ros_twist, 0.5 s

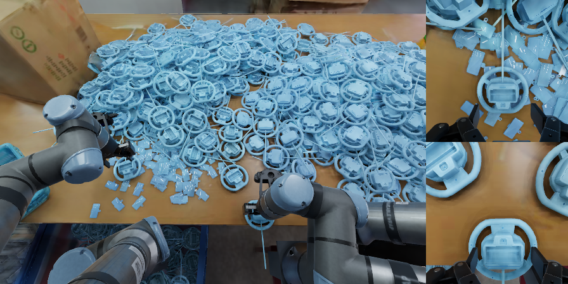R 167 -175 30, 0 1 -100, 0 -100 -1, 76. L 330 321 83, 0 0 -100, 31 -95 0, 75. Camera 60 -13 762, 46 0 -89, 0 -100 0

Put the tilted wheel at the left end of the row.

right_twist: {linear: {x: 0.000, y: 0.000, z: 0.000}, angular: {x: 0.00, y: 0.00, z: 0.00}}
right_gripper: {position: 0.076}
left_twist: {linear: {x: 0.001, y: 0.001, z: -0.063}, angular: {x: 0.00, y: 0.00, z: 0.00}}
left_gripper: {position: 0.075}
